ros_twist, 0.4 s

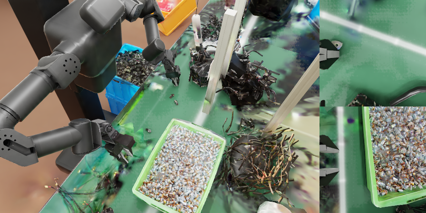R 258 -269 133, 43 0 -90, -9 -99 -5, 29. L 253 339 17, 29 8 -95, 92 27 30, 0. Camera 592 -646 1133, -25 55 -79, 91 42 0

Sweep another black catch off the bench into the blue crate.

right_twist: {linear: {x: 0.000, y: 0.000, z: 0.000}, angular: {x: 0.00, y: 0.00, z: 0.00}}
right_gripper: {position: 0.029}
left_twist: {linear: {x: -0.057, y: -0.017, z: 0.001}, angular: {x: 0.01, y: 0.01, z: -0.46}}
left_gripper: {position: 0.000}
